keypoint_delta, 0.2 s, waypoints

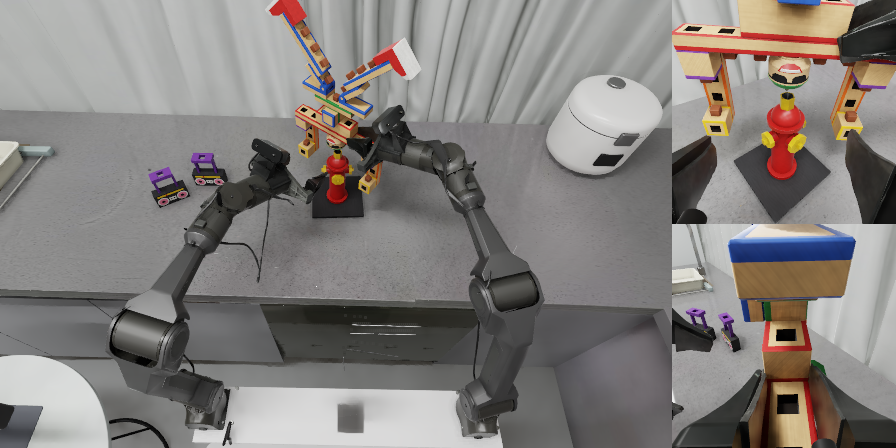R 49 604 629, -76 27 59, 61 -2 80, 31. L -70 653 579, 58 38 72, 78 1 -63, 99. Camera 870, 0 83 55, 100 0 0

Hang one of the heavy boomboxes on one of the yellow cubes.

R499513504521501525483503475 L500499499499498502506501497
